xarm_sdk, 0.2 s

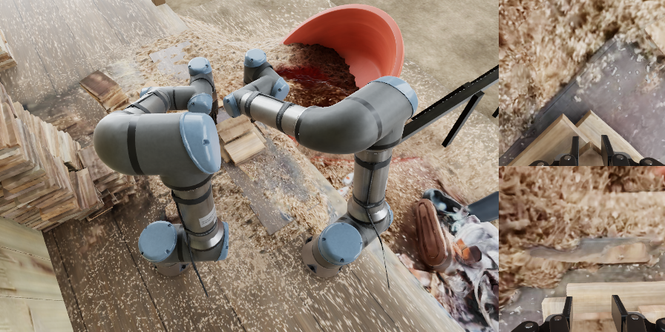R 568 -3 67, -1 3 -100, -84 -54 -1, 41. L 518 155 68, -1 -6 -100, 98 -20 0, 25. Camera -181 16 984, 48 -2 -88, 1 -100 2
right.set_servo_cartesian([567.5, -2.5, 67.1, -179.7, 1.7, -57.3])
right.set_gripper_position(399)
left.set_servo_cartesian([517.7, 154.8, 67.9, 180.0, 3.5, 78.2])
left.set_gripper_position(247)

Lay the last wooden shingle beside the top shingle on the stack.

right.set_servo_cartesian([570.3, 4.1, 66.1, -179.7, 1.9, -57.1])
left.set_servo_cartesian([522.7, 156.2, 67.9, 180.0, 4.0, 77.8])
left.set_gripper_position(0)
